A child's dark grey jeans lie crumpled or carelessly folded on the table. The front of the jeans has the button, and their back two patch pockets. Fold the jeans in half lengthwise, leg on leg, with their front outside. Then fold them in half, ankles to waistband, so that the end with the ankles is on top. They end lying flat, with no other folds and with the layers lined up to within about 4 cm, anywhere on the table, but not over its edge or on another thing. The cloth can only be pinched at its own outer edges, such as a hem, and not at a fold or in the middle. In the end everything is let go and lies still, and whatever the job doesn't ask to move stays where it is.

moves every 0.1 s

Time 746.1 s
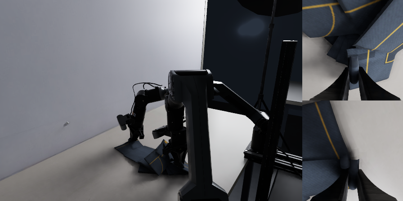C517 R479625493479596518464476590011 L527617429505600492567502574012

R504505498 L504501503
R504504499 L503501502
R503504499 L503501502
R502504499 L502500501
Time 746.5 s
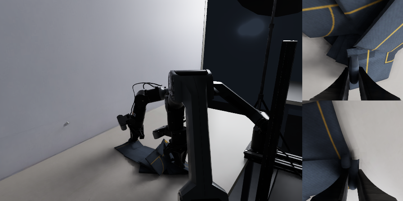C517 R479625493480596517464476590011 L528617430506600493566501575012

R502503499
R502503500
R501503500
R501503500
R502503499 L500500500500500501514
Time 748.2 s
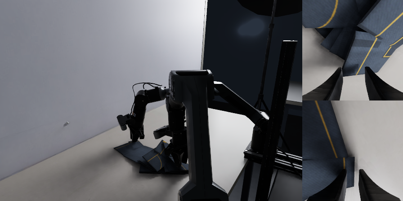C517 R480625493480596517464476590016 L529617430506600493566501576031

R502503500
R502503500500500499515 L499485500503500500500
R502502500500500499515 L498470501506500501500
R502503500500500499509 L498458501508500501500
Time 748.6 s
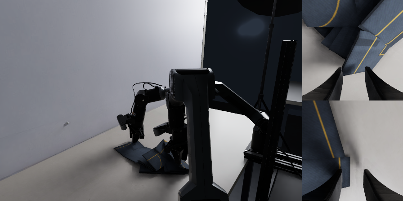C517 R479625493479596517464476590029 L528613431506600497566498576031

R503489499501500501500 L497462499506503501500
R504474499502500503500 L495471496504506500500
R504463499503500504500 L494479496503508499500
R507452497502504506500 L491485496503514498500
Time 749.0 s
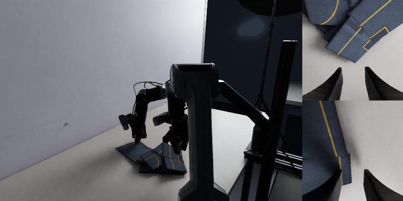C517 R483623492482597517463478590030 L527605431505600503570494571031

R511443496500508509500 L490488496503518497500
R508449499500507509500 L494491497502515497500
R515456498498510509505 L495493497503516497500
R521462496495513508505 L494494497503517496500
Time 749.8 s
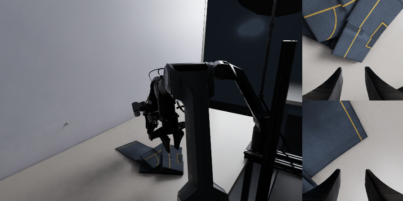C517 R499609486483598512486485598034 L520603431511599506590488542031

R523471497495514509505 L494496498504515496505
R527473496495515509505 L494497498504516497505
R525475496495514508500 L495497498504515497500
R526477496495515509500 L494497499505515497500
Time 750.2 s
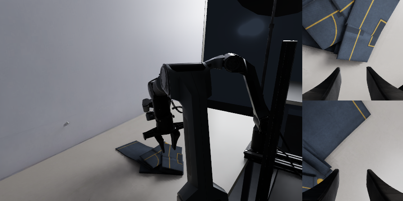C517 R511606483483598509501491600038 L516603431514599508595484526035

R529479495495516509500 L494497499505515497500
R528481495495515508500 L494498499505515497500
R528482491495516508505 L494498499506516498500
R527483488495517508505 L493498499506517498500
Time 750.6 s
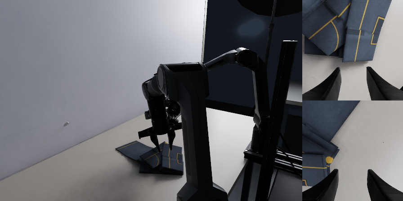C517 R523605479483598505518498598041 L513603431518598510598482508035

R521484489496515508500 L494499499505515498500
R517484482495516509500 L493499499506516498500
R515484474494517511500 L492499499508518498500
R508484479496514510500 L495499499506514498500
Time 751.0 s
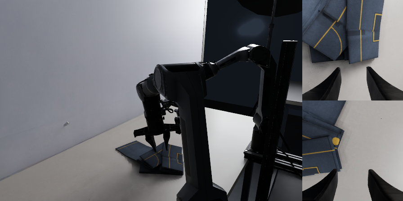C517 R532604472481598503535504593043 L510602431521597513597481488035

R506485475495515510500 L494499500507515498505
R506485471494517511500 L492499500508516499505
R503485477495514510500 L494499500507513499500
R505486475494515510500 L493499500507514499500
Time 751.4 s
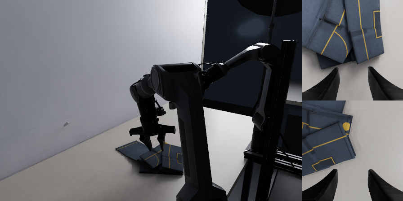C517 R537604463478598500550511586043 L506602431523596516594482471040

R508486472493517510500 L491499500508516499500
R505487479494514509500 L495499500507513499500
R504488477493515509500 L494499501508514500500
R504489475492516509500 L492499501509516500500
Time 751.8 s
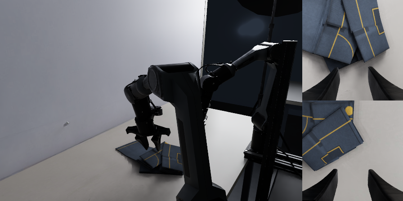C517 R541604455475597498563518576043 L502602432525595520588486456040

R502491468496514504500 L489499501511519501500
R499492466502510500500 L488499501512521502500
R492493467509507498500 L487499501512520502500
R487494467514506498500 L488498501513520503500
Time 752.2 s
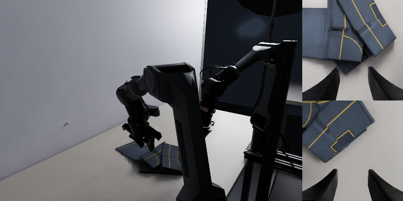C517 R542605443479598503571513569043 L497602432528592526576495435040

R483493468515506501500 L493499501509513501500
R483491471515506504500 L499500500505507500500
R485490477512505505500 L503499499
R486489481510504507500 L505500499
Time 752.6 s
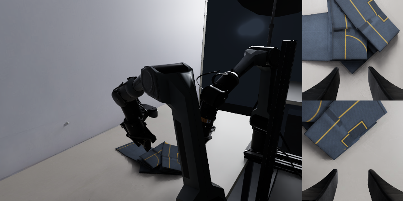C517 R540606433481596520575500567043 L494602433528591529570501428040

R488488485507504508500 L505500499
R488488487505503508500 L505500499
R489488489504502508500 L504499499
R489488490503502507500 L502499500
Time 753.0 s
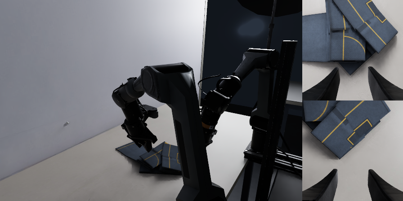C517 R538606428479594528577498564043 L495602432530591529570499429040

R490487491503502507500
R490487491503501507500
R490487491503501507500
R490488493502501506500
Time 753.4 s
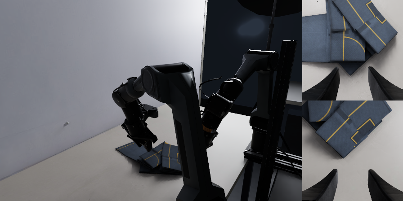C517 R537606426477592532578497563043 L496602432530591529570500429040

R491488496501501506500
R492488498500500505500
R492487499499500505500
R492487499499499505500
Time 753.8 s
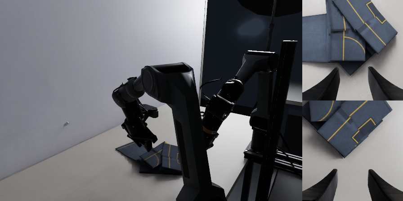C517 R537606425476591533578497563043 L496602432530591529570500429040

R492488499499499505500
R494489499499499504500
R496491499499500503500
R497494499
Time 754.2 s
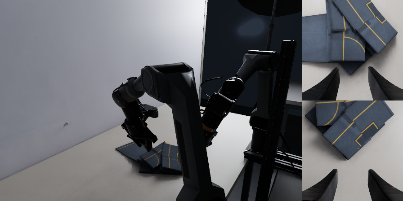C517 R536604425473591533578500563043 L496602432530591529570500429040

R499497500
hold
hold
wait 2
L495499494498494503500
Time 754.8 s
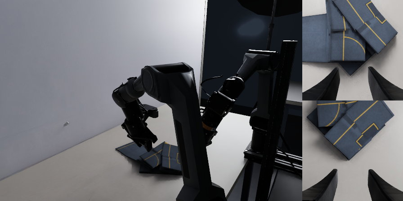C517 R535603425473591532578501563043 L496602432530591529571500429040

L489499488496488507500
L484498483496483510500
L482497482496482512500
L482496483497482512500
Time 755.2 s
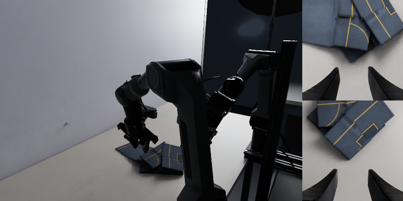C517 R535603425473591533578501563043 L492601427516594530581505442040

L482495484498482511500
L483494485500483511500
L483493485501483511500
L484492487503484511500
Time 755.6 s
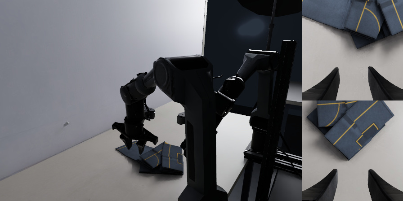C517 R535603425473591533578501563043 L487598422499595531590515458040

L484491488504484511500
R494503502496506498500 L484489489505484510500
R488506504492513497500 L485488490506485510500
R482508506488519496496 L489492494504490507500
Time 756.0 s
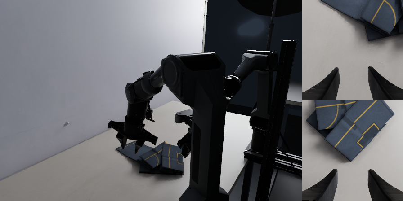C517 R533603425476592530582503557042 L483595418484592534593526475040

R481510507487521496500 L494495498503495505500
R480510507486521496495 L497498500501498503500
R479510507486520496500 L498499501
R477509507486520497500 L498499501
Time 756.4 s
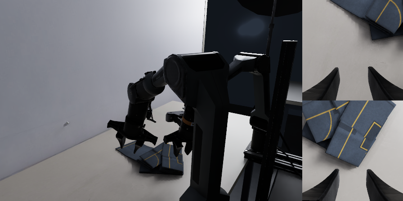C517 R526605429485597521593506536038 L482595418481592535594528479040

R476509507486520498500 L498499501
R476507508486519498494 L498499501
R477506507487517499494
R480505506489514499500
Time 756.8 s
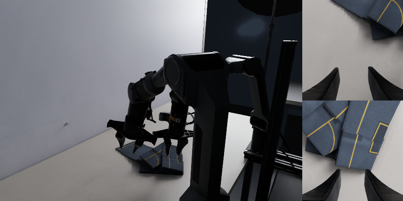C517 R519607432490599511598508515033 L482595418480591535593529479040

R484505504491511500500
R486504503492509500500
R488504503493508500500
R488503503494507501500
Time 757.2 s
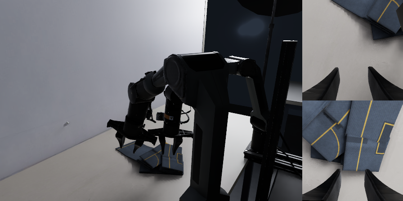C517 R516608434492600505600508505032 L482595418480591535593529479040

R488503503495507501500
R488503502495507501500
R489503502495506501500
R492503501496504501500
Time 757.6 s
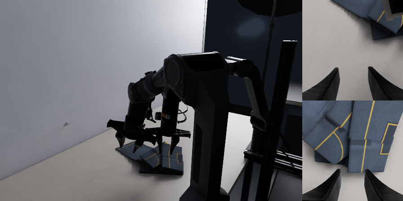C517 R514608435492600502600508499032 L482595418480591535593529479040

R494503499497502501500
R495502498
R495502498
R496503499
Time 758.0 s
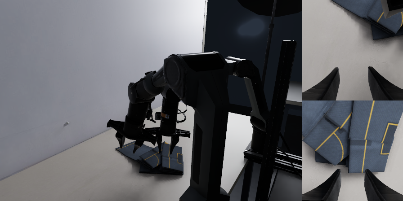C517 R513608435492600501600508498032 L482595418480591535593529479040

R496503499
R497502499
R497501499
R498500500
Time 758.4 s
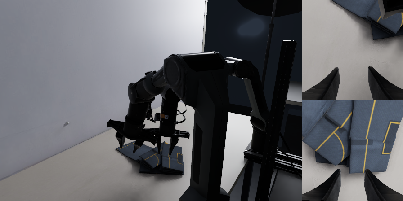C517 R513608435492600500600508497032 L482595418480591535593529479040

hold
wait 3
R500503499
R499506499500501500500
R499509499
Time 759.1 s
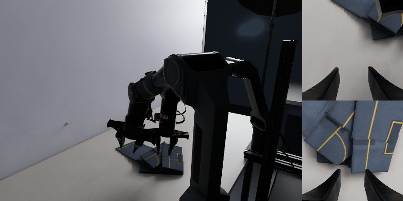C517 R512609435491600500600509497032 L482595418480591535593529479040

R500510499
R501511499500502499500
R502512499
R503512499
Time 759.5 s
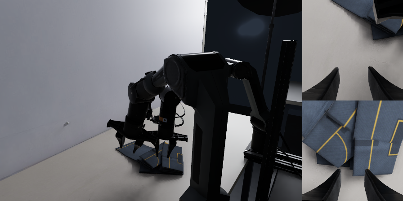C517 R511612435491600500599509496032 L482595418480591535593529479040

R503510499
R503510499
R503511499501502499500
R503512499
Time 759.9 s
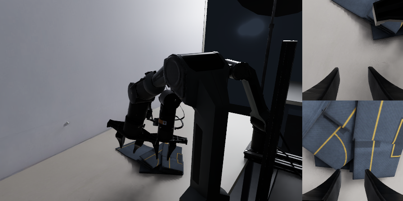C517 R511614434491600500599509495032 L482595418480591535593529479040

R503512499
R502511499
R502511500
R503511500
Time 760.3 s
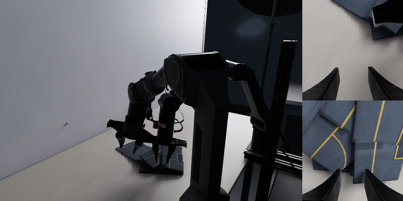C517 R510617434491600500599509494032 L482595418480591535593529479040

R503511500
R503511500
R503511499
R503511500
